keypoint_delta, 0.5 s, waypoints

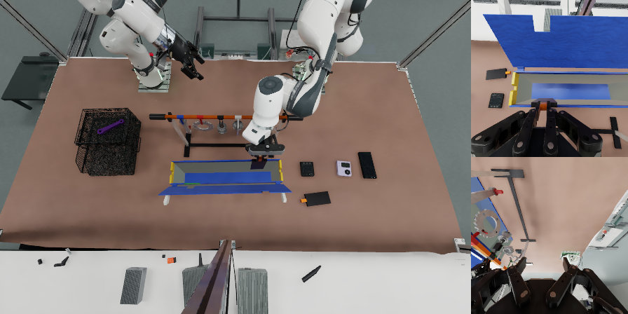R -139 670 615, 59 81 -1, 0 1 100, 85. L 109 780 252, 1 95 -32, -100 1 -2, 17. Camera 1050, 0 95 31, 100 0 0

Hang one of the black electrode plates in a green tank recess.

R500500500 L504497507516500501482501501
